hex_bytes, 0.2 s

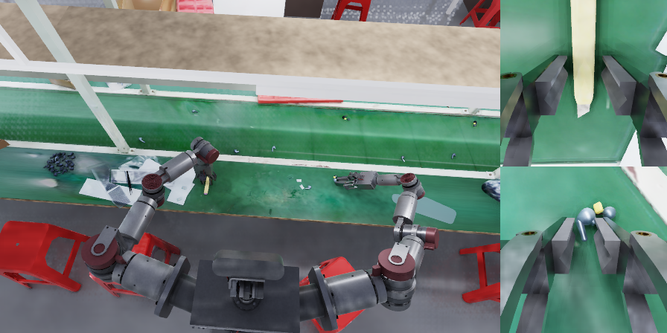R 472 1357 685, -58 74 34, 52 1 86, 18. L -210 1360 680, 0 100 0, -100 0 10, 32. Camera 1375, 1 87 49, 100 -1 0

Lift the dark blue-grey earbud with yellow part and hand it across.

80B8067F8800800800CA08008008008008008009AC
